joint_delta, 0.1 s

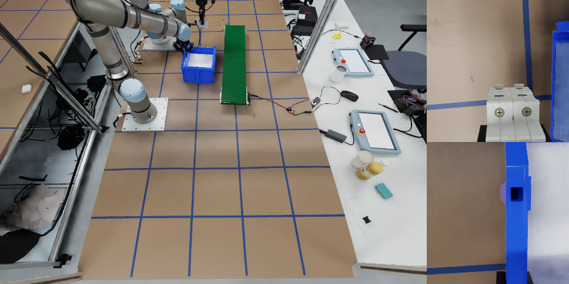R joints 135 -87 120 -124 -91 -41, 228 33 122, 0 1 -100, 100 -7 0, 15. L joints -83 -70 -127 -73 91 11, 344 285 195, -1 0 -100, -7 -100 0, 37. Camera 429 -1117 995, -1 49 -87, 100 0 -2

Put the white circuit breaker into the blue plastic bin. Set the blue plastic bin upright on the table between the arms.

R500493493514500500535 L500500500500500500463
